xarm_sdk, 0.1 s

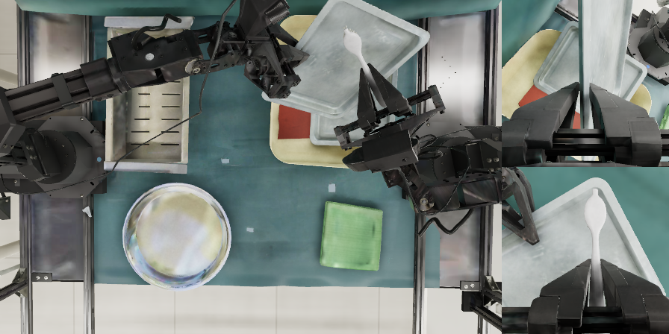R 139 -173 349, 92 38 -8, 37 -80 47, 7. L 188 -80 289, 19 -82 -55, -86 -41 31, 6. Camera 3 -3 859, -2 1 -100, 2 -100 -1
right.set_servo_cartesian([139.5, -172.5, 349.1, 99.5, -61.5, 104.1])
right.set_gripper_position(93)
left.set_servo_cartesian([187.5, -79.5, 289.3, 150.4, -51.1, -40.9])
left.set_gripper_position(88)

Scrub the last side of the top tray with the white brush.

right.set_servo_cartesian([163.8, -169.9, 340.0, 92.2, -60.9, 111.0])
right.set_gripper_position(0)
left.set_servo_cartesian([187.7, -79.7, 289.1, 150.5, -51.2, -41.0])
left.set_gripper_position(0)
